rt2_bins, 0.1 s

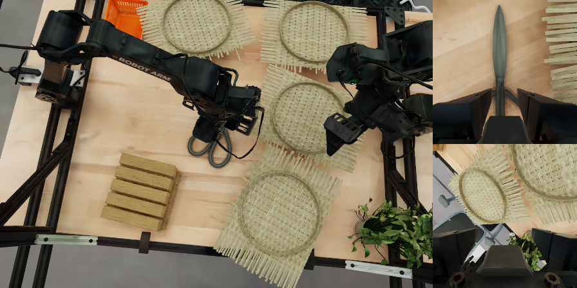R -120 -225 211, -56 16 -82, 53 -69 -50, 79. L -31 16 62, 11 -21 -97, -41 -90 15, 33. Camera -305 20 829, 25 2 -97, 9 -100 1

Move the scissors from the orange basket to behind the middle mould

0 128 128 128 128 128 128 1 128 133 145 128 128 128 20
